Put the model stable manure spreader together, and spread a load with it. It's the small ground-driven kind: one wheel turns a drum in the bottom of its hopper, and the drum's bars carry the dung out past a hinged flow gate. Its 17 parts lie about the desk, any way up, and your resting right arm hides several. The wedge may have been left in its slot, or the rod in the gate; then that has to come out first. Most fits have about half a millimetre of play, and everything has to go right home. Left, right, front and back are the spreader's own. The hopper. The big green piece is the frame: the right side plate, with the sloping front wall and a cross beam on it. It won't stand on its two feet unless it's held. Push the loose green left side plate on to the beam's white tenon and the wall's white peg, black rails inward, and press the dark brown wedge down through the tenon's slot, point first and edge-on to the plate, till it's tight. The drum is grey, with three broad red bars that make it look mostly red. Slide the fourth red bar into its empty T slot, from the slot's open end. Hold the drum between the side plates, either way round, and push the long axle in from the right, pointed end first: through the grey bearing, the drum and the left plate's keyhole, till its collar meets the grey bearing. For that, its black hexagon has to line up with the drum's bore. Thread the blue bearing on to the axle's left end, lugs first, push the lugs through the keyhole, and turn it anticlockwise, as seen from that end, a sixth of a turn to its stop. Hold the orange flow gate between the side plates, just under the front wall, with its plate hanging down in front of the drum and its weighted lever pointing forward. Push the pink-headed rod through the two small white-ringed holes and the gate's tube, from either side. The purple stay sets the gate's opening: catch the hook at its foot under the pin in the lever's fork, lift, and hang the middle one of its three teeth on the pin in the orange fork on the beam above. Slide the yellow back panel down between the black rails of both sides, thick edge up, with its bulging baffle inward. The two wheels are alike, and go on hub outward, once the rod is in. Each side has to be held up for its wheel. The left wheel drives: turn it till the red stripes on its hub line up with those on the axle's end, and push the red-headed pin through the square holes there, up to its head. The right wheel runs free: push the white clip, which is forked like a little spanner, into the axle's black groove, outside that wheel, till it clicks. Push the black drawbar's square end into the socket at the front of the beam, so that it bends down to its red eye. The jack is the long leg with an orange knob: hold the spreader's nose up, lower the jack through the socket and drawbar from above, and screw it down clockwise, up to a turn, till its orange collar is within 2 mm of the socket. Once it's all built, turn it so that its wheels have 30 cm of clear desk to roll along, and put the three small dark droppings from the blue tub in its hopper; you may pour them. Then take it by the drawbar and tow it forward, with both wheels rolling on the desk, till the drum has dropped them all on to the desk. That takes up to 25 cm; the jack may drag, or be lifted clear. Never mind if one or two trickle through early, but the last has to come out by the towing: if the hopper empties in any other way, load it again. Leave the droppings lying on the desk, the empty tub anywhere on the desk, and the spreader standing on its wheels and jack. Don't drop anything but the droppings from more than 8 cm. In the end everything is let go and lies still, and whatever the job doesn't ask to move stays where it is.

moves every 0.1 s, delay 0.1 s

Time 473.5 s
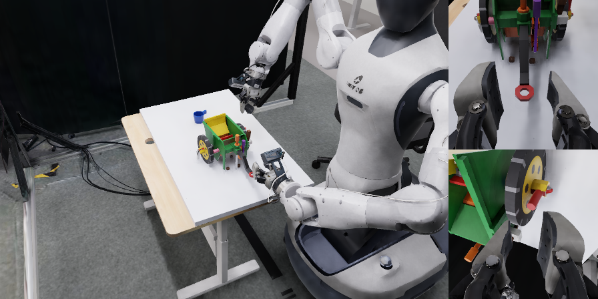C539 R525706560471591471583539540024e588587602 L533708485452511587588501548042e623667393

L499496498
hold
hold
hold
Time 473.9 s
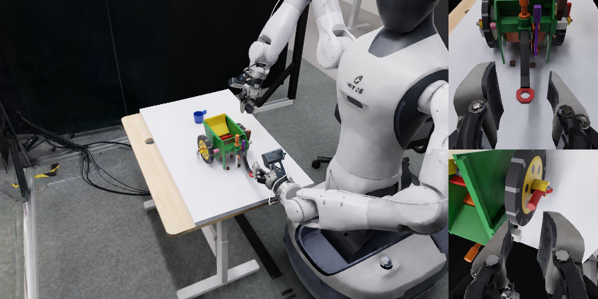C539 R525706560471591471583539540024e588587602 L533707484452508587588500548042e624668393

hold
hold
hold
hold
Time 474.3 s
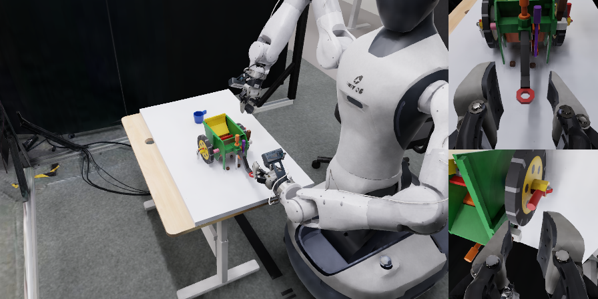C539 R525706560471591471583539540024e588587602 L533707484452508587588500548042e624668394

hold
hold
hold
hold
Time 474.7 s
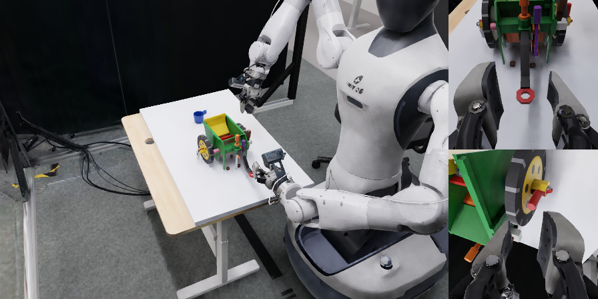C539 R525706560471591471583539540024e588587602 L533707484452508587588500548042e624668394

hold
hold
hold
hold
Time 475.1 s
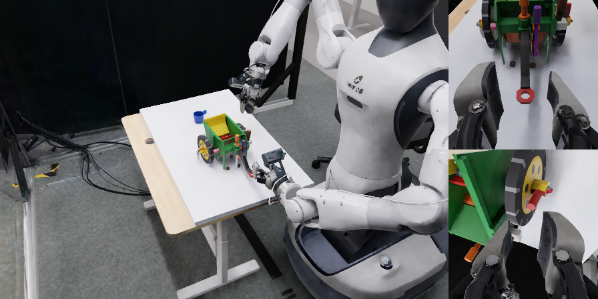C539 R525706560471591471583539540024e588587602 L533707484452508587588500548042e624668394

done
